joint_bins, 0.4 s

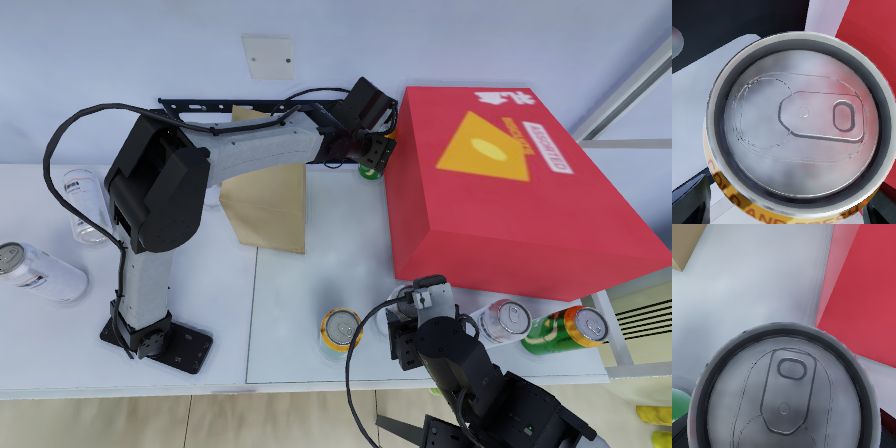R joints 63 50 31 -28 21 20, 174 -107 129, 61 40 -68, 55 -83 1, 66. L joints -30 119 93 -21 -8 -13, 494 50 123, 66 -21 -72, -27 -96 5, 77. Camera 7 0 693, 44 9 -89, 32 -95 6

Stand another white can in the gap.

129 143 158 108 126 131 67 127 104 112 129 129 129 221
